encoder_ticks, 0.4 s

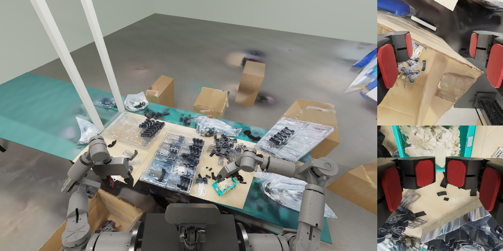R joints 17 65 -9 -97 -84 -78 42, 475 -264 105, 19 10 -98, -47 89 0, 2. L joints -148 -61 125 -111 -73 133 -66, 380 432 157, -1 -1 -100, 1 -100 1, 106. Camera -116 28 1238, 70 -2 -71, 0 -100 3
2240,2783,1943,946,1095,1162,2531,2,361,1352,3471,781,1218,3559,1298,106

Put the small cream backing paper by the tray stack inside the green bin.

2201,2766,1907,908,1045,1212,2545,0,364,1353,3470,775,1215,3560,1294,106
